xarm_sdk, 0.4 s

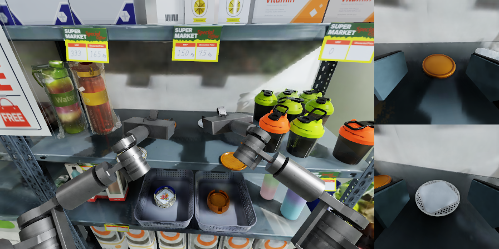R 705 -112 433, 91 28 -31, 29 -96 -1, 82. L 672 106 438, 94 -18 -30, -19 -98 -1, 81. Base. Camera 62 2 777, 87 0 -50, 0 -100 0
right.set_servo_cartesian([704.6, -111.7, 433.1, -178.2, -71.7, 15.2])
right.set_gripper_position(846)
left.set_servo_cartesian([672.5, 105.9, 438.3, -177.4, -72.8, -13.3])
left.set_gripper_position(840)
base.move(0.0, 0.0, 0.0)

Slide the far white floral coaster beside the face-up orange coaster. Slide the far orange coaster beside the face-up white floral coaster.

right.set_servo_cartesian([710.3, -111.2, 432.6, -178.1, -71.8, 15.1])
right.set_gripper_position(848)
left.set_servo_cartesian([675.7, 102.7, 438.6, -177.1, -72.7, -14.1])
left.set_gripper_position(850)
base.move(-0.2, 0.0, 0.0)
